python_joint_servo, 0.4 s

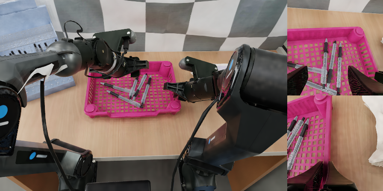R joints -21 78 -18 66 31 -73, 239 -132 43, 50 34 -80, 4 -93 -37, 7. L joints -23 70 -34 -17 22 -2, 269 28 118, 53 -33 -79, -18 -95 27, 59. Camera -192 1 581, 62 -3 -78, -2 -100 2
right.servo_j([-0.360, 1.364, -0.319, 1.153, 0.535, -1.278])
right.gripper.move(0.007)
left.servo_j([-0.399, 1.225, -0.588, -0.289, 0.389, -0.030])
left.gripper.move(0.059)

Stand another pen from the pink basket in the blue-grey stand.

right.servo_j([-0.365, 1.373, -0.318, 1.136, 0.541, -1.266])
right.gripper.move(0.001)
left.servo_j([-0.387, 1.298, -0.590, 0.140, 0.270, -0.450])
left.gripper.move(0.017)
